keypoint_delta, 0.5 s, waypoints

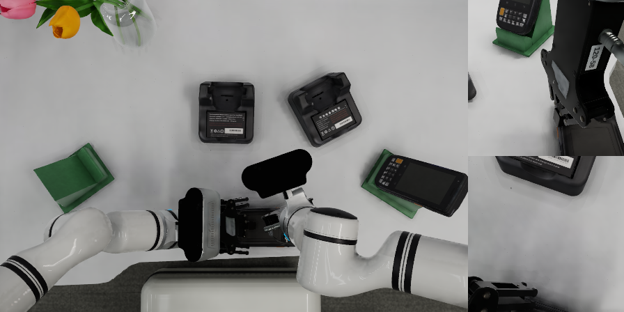R 93 843 -12, -3 100 9, 94 0 35, 0. L 29 840 -36, 71 70 0, 0 0 -100, 0. Camera 878, 0 99 10, 100 0 0

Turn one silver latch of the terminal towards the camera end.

R499502497512500510513500486 L499501499499502499499502499
